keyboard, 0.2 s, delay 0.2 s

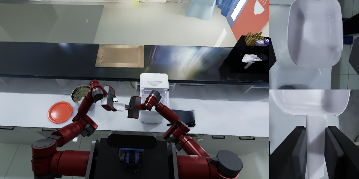R -54 1033 511, -45 81 37, 16 -33 93, 16. L -147 991 518, 34 94 0, -3 1 -100, 77. Camera 1285, -1 84 55, 100 1 0

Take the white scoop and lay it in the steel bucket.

R> x16 L> f1
